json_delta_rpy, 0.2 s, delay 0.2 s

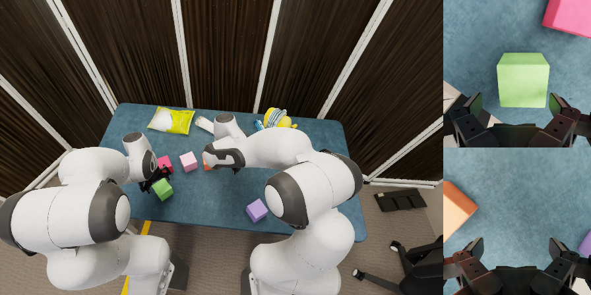R 430 -25 117, -12 -5 -99, -47 -87 10, 85. L 322 277 97, -14 -11 -98, 69 -72 -2, 85. Camera -86 -36 1099, 54 4 -84, 8 -100 1

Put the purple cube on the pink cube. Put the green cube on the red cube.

{"right": {"position": {"x": -18.6, "y": -18.0, "z": 0.9}, "rotation": {"roll": 0.4, "pitch": 1.9, "yaw": 7.8}}, "left": {"position": {"x": 0.0, "y": 0.2, "z": -0.3}}}
